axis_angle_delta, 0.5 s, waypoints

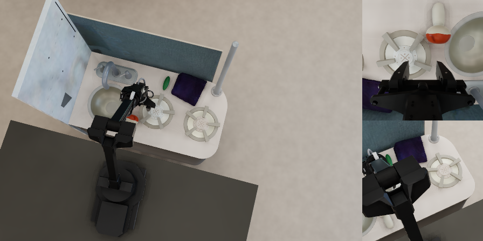R 278 -4 96, -7 0 -100, 9 100 0, 45. Camera 39 -179 1296, 17 3 -98, 19 -98 1

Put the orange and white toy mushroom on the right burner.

position: -7.5 3.6 0.1; rotation: 0.06 0.90 0.42 2.9; gripper: 4.6
